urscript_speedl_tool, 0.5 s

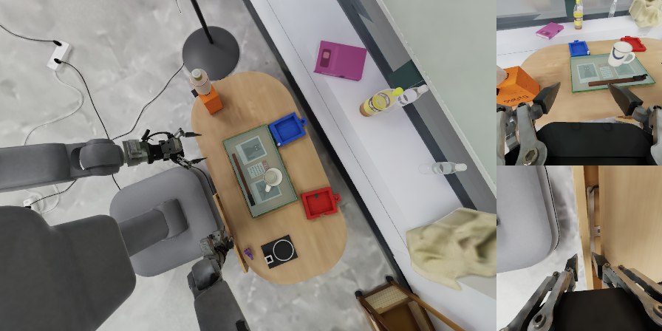R -91 862 -291, 16 98 7, 91 -17 37, 30. L -169 648 113, 78 58 21, 25 2 -97, 88. Camera 841, 0 100 6, 100 0 0

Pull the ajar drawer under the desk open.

speedl(in_tool([0.001, -0.120, -0.021, 0.00, 0.00, 0.00]), a=5) # right
rq_move(168) # right
speedl(in_tool([0.000, 0.000, 0.000, 0.00, 0.00, 0.00]), a=5) # left
rq_move(0) # left
